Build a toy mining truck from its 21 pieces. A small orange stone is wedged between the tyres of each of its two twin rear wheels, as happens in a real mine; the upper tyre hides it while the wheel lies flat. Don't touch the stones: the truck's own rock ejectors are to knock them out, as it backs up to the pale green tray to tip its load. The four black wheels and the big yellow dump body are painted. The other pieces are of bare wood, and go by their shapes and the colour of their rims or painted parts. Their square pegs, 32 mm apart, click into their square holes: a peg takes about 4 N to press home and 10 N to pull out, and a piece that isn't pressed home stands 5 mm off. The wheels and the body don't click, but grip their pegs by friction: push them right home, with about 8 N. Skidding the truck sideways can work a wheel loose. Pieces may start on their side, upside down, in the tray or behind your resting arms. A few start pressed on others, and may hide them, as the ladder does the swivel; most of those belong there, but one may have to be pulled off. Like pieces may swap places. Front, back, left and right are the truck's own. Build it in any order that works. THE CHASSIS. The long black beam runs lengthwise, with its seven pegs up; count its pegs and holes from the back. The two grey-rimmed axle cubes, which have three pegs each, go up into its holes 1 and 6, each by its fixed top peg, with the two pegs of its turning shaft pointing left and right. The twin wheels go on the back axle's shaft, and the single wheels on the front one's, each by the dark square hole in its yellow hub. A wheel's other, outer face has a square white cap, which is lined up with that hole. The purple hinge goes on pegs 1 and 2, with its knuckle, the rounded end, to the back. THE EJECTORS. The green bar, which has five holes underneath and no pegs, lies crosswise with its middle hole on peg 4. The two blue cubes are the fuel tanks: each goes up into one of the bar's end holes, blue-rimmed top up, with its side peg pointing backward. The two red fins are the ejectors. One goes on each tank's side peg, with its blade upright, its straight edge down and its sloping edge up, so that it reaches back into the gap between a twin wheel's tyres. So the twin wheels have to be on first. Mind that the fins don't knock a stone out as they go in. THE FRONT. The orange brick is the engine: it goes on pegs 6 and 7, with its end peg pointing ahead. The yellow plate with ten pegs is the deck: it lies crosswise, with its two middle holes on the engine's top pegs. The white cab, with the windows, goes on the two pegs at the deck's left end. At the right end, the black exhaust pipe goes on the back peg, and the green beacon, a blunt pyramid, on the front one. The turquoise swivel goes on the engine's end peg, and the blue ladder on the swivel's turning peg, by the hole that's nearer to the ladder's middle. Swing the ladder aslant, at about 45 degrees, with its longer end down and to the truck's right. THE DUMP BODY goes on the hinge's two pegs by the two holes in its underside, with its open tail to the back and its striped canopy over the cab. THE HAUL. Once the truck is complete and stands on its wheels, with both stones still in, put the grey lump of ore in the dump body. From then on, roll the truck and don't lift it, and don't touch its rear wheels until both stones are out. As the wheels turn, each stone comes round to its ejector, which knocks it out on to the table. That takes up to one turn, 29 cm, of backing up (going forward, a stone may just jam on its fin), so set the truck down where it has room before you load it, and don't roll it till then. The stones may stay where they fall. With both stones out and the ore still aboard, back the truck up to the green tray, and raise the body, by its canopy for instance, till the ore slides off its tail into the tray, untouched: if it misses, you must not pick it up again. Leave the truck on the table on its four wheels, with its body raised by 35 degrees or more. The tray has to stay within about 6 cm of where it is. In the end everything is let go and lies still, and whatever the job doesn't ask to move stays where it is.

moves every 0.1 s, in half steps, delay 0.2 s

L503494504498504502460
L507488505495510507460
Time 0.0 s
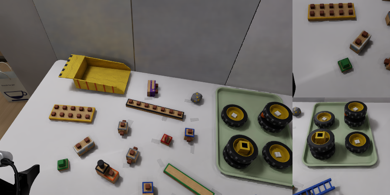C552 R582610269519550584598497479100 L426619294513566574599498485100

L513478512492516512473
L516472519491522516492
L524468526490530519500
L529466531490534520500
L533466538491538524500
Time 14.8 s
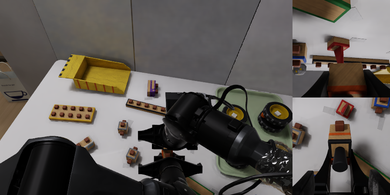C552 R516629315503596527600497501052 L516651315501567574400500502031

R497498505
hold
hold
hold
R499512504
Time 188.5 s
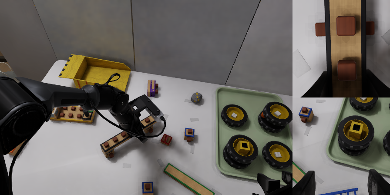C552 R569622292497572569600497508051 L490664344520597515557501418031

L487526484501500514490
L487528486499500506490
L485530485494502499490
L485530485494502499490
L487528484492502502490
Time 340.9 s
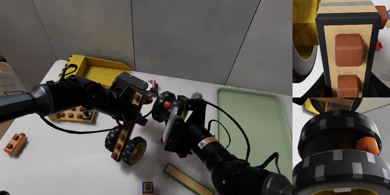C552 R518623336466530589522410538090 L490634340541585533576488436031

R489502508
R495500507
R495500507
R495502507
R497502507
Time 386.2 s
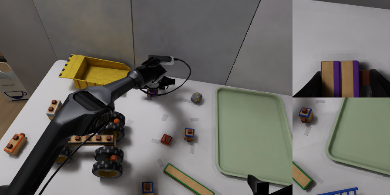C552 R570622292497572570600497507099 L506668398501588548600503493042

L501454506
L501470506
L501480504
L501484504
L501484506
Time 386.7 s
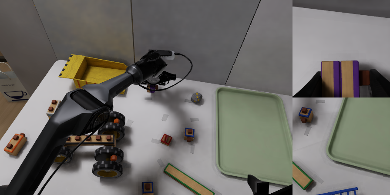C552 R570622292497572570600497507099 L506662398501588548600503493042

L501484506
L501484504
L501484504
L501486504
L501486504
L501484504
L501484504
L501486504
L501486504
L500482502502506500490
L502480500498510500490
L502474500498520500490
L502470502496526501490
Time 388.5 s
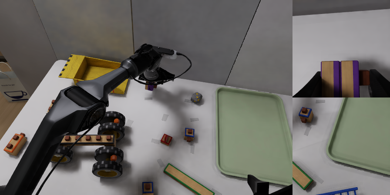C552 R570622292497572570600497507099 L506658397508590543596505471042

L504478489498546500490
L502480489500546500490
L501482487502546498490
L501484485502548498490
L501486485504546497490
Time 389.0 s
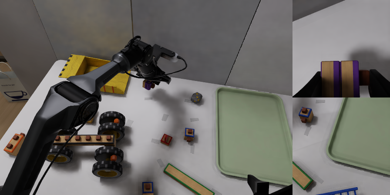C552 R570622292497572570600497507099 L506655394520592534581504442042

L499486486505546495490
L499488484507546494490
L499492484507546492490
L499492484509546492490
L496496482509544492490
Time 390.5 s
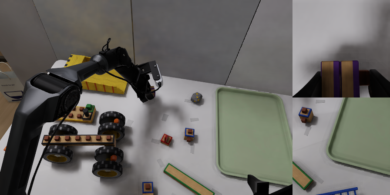C552 R570622292497572570600497507099 L502662385547588512517504402042

L498526502
L498522502
L499520504
L499522504
L498518502
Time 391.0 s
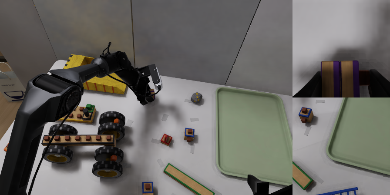C552 R570622292497572570600497507100 L502665384547587512517504402042

L498514502
L498508502
L498506502
L498506502
L498506502
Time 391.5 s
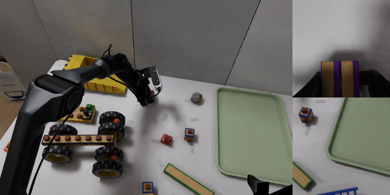C552 R570622292497572570600497507100 L503668385548587512517504402042

L498506502
L498504500
hold
hold
hold
L500500500
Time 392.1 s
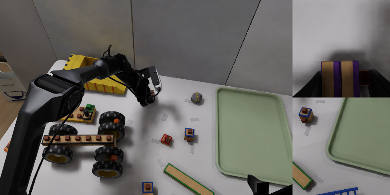C552 R570622292497572570600497507100 L503668385548587512518503402042

L500500500500500500521
L500502500500500500521
L500502500500500500517
hold
hold
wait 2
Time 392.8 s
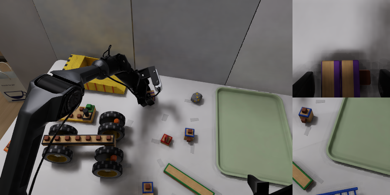C552 R570622292497572570600497507100 L502668385548587512518504402062

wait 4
L500484500
L500470500
L507442492500498498500
L514414489501496496500
L536410478505484485500
L557424468506474478500
L551454471505480483500
L553464481506474480500
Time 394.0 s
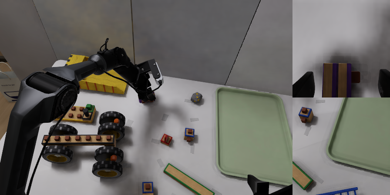C552 R570622292497572570600497507100 L504658383551585515524503403062

L552464485507468476500
L549460492509460474528
L550458494509458474528
L540462498509456476514
L531466500508454478500
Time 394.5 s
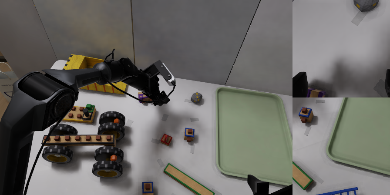C552 R570622292497572570600497507100 L514654378557577529544501410082

L519470504508454480500
L513474505508452480500
L505478505509452484500
L499482504509454486500
L490486502510454488500
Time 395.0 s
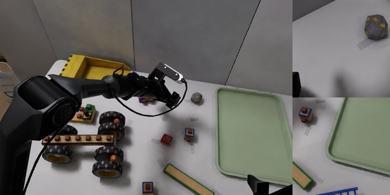C552 R570622292497572570600497507100 L519652377554569548568498427089

L486488503510454488500
L480490502512454491500
L476494501511452494500
L469502496509450494500
L465512491509452496500
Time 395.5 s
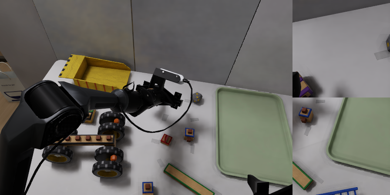C552 R570622292497572570600497507100 L516653376537563569589497455089

L460518486508452500500
L460520484509452502500
L461518480509454502500
L463514479511458502500
L481502488510472500500
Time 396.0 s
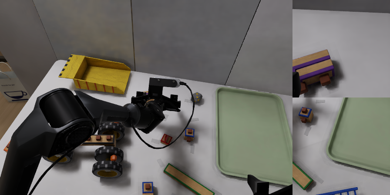C552 R570622292497572570600497507100 L510656374513559580599499485089

L487498488510476500500
L489498488510478500500
L492496489508482500500
L495500495508484500500
L498502498508484500500
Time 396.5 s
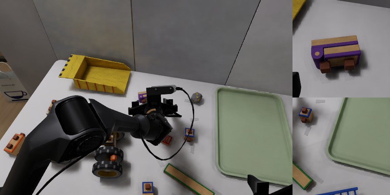C552 R570622292497572570600497507100 L504660370493555583600502508089

L500502500508488498500
L501500504506492499500
L504500509506494499500
L505500513506496499500
L502496512
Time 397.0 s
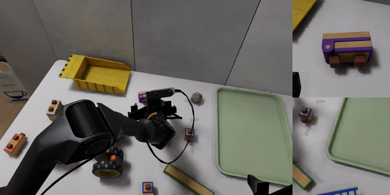C552 R570622292497572570600497507100 L502662369483553583598503518089

L504494507
L506490507
L506488507
L505490505
L505490505
L505490505
L505490505
L505490505
L503490505
L505490505
L505494503
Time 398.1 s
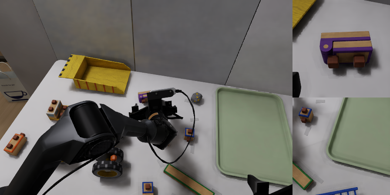C552 R570622292497572570600497507100 L502663370482552584598503519089

L505494503
L503494504
L503496504
L503496504
L503494504
L503494504
L503494504
L503494504
L505494503
L502496502
L502496502
hold
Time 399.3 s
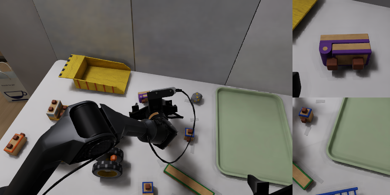C552 R570622292497572570600497507100 L502663370482551584598503519089

hold
L499504515
L496512528
L492518540
L493524544
L497524544
L498524539
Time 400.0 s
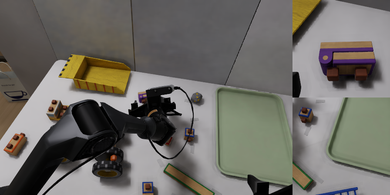C552 R570622292497572570600497507100 L501664375481550584598503520089

L501520533
L502518528
L502516520
L503512516
L504508509
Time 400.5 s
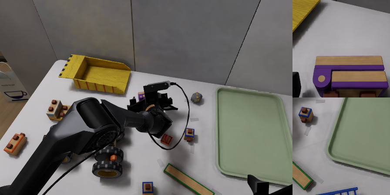C552 R570622292497572570600497507100 L499668382481550584598502521089

L507506505
L506504501498504500460
L506504501498504500460
L506504499498504500460
L506504499498504500460
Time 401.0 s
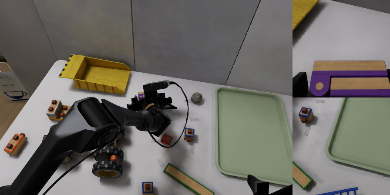C552 R570622292497572570600497507100 L499669384481550584598502521069

L506504499498504502460
L506504499498504502460
L506494499
L504486499
L504470497
L504456497
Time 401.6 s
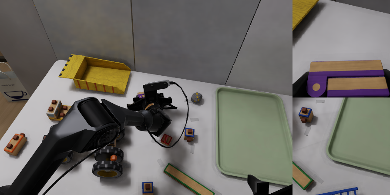C552 R570622292497572570600497507100 L499669384481550584598502520063

L504450497
L502454498
L501470496
L499484496
L499492496
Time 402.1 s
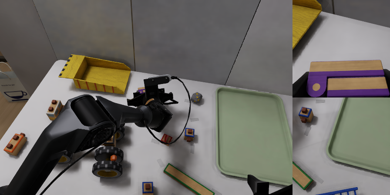C552 R570622292497572570600497507100 L500662385482550585598502520063

L499494496
L501494496
L501494496
L502496498
L502496498
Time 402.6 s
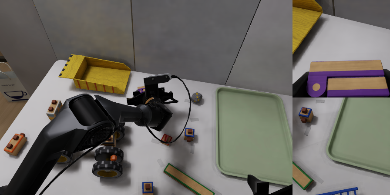C552 R570622292497572570600497507100 L500661384482550585598503519063

L502496498
L502496498
L502496498
L502496498
hold
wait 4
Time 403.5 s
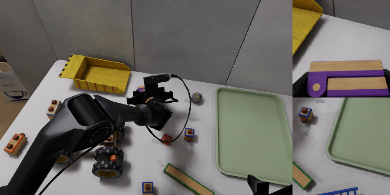C552 R570622292497572570600497507100 L500660384482550584598503519063

L504490497500506502490
L505478495501510506490
L512472491500520508490
L518468490502528512490
L528468486503536514490
L535466482503542516490
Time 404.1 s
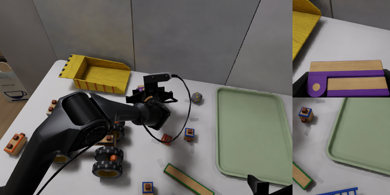C552 R570622292497572570600497507100 L500658383486551585599505513063

L543464479504546518490
L546464474504548518490
L547466470504548518490
L548468465504548518490
L547470460504548520490
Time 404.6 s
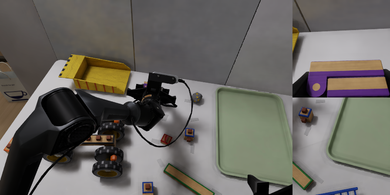C552 R570622292497572570600497507100 L505651379505550586598515485063

L544472456504548520490
L541474453506548519490
L539476451506548519490
L536478449506546519490
L534478448506546521490
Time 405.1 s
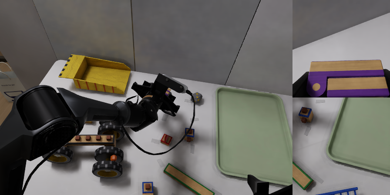C552 R570622292497572570600497507100 L512645372527551582585527455063

L531480444506546521490
L528482441506546521490
L524486440509546523490
L522486438509546523490
L518490439509544523490
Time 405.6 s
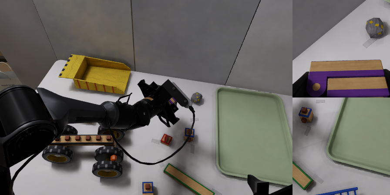C552 R570622292497572570600497507100 L516640362544554572562539432063

L513490438509544523490
L508492439509544525490
L505494438509544525490
L499498439511542524490
L497500439511542524490
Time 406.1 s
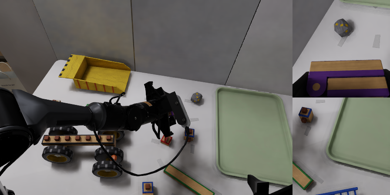C552 R570622292497572570600497507100 L518638351556558559532550420063

L492502442512540526490
L490502443510538527490
L485504446512538526490
L481504447512538526490
L477506450512538528490
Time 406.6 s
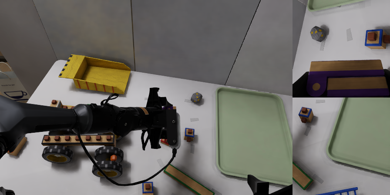C552 R570622292497572570600497507100 L517637340560564548501559419063

L474508452514538530490
L471510457514538530490
L467510460515538532490
L462512463515536532490
L458512466515534532490
